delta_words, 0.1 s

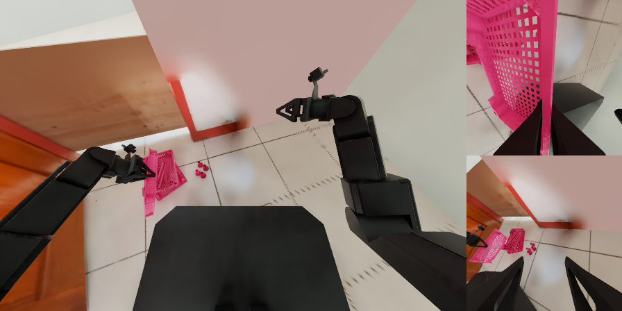R 180 315 365, -68 51 53, 73 40 55, 62. L -320 484 191, 51 86 7, 82 -50 29, 9. Base. Camera 769, 0 87 50, 100 0 0

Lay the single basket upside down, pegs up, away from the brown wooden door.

R left 6 up 1 near 1 ccw 3 tipleft 2 close 5 L right 12 up 19 away 20 tipaway 1 cw 1 tipright 2 close 9
